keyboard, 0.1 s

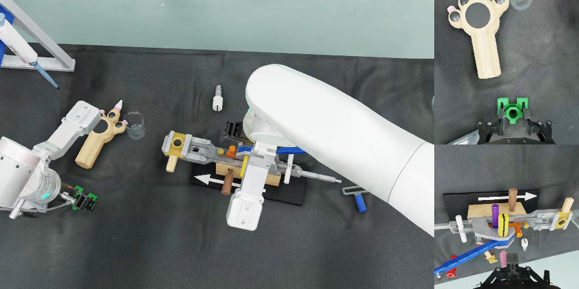R 51 794 404, -10 95 30, -98 -15 16, 0. L -257 925 358, 12 96 24, 87 1 -49, 27. Camera 955, 0 89 45, 100 0 0

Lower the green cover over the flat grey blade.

L> d1 f4
